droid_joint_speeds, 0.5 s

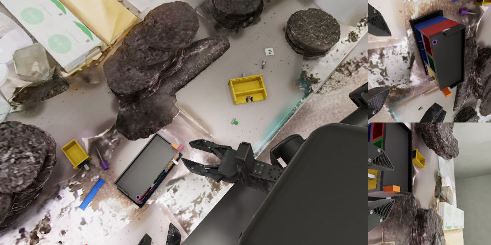R joints 1 -50 75 -117 -30 -18 -50, 284 -64 169, 87 34 -37, 31 -94 -13, 49. L joints -81 78 -160 -132 76 -23 15, 191 145 153, 43 -61 -67, -34 -79 50, 85. Camera 178 68 946, 22 -23 -95, -72 -69 0

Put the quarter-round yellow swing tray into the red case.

[0.00, -0.17, 0.03, 0.27, 0.03, -0.57, 0.55, 0.54, -0.33, 0.53, 0.02, 0.02, -0.18, 0.75, -0.11, 0.24]
